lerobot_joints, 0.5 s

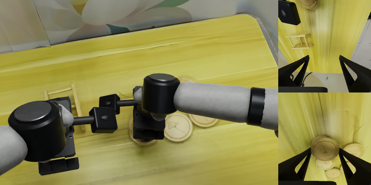R joints -37 18 -68 -97 -7 71 -46, 396 12 33, 2 9 -100, 99 -16 0, 78. L joints -55 73 -74 -140 -8 58 -57, 317 194 173, 4 3 -100, -100 -2 -4, 89. Camera 30 92 868, 47 -8 -88, -17 -98 0
{"right_j1.pos": -37.4, "right_j2.pos": 18.4, "right_j3.pos": -67.8, "right_j4.pos": -96.7, "right_j5.pos": -7.4, "right_j6.pos": 71.2, "right_j7.pos": -46.4, "right_grip.pos": 87, "left_j1.pos": -54.7, "left_j2.pos": 73.1, "left_j3.pos": -74.2, "left_j4.pos": -140.3, "left_j5.pos": -7.6, "left_j6.pos": 58.1, "left_j7.pos": -56.9, "left_grip.pos": 99}

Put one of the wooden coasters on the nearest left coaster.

{"right_j1.pos": -35.9, "right_j2.pos": 17.6, "right_j3.pos": -68.2, "right_j4.pos": -96.3, "right_j5.pos": -8.1, "right_j6.pos": 71.9, "right_j7.pos": -45.0, "right_grip.pos": 68, "left_j1.pos": -54.7, "left_j2.pos": 73.1, "left_j3.pos": -74.2, "left_j4.pos": -140.3, "left_j5.pos": -7.6, "left_j6.pos": 58.1, "left_j7.pos": -56.9, "left_grip.pos": 99}
